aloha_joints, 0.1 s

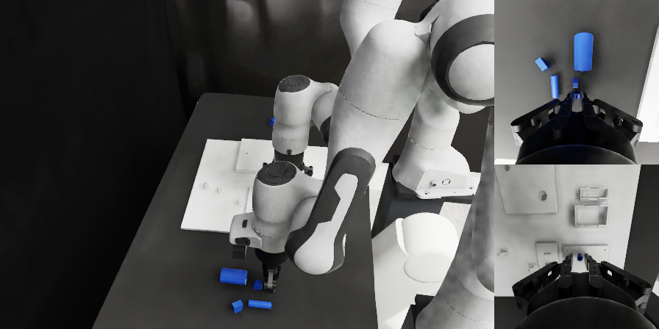R joints 20 9 1 -156 -2 165 66, 371 -102 43, 0 0 -100, -100 -4 0, 27. L joints -15 11 4 -158 -4 168 -53, 381 187 25, 0 0 -100, 3 -100 0, 12. Camera 345 798 880, 11 -76 -64, -99 -15 0
[-0.259, 0.188, 0.077, -2.750, -0.076, 2.939, -0.927, 0.14, 0.352, 0.151, 0.019, -2.719, -0.026, 2.873, 1.152, 0.31]

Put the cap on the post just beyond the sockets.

[-0.288, 0.041, 0.105, -2.755, -0.017, 2.796, -0.984, 0.00, 0.348, 0.035, 0.023, -2.735, -0.012, 2.766, 1.138, 0.31]
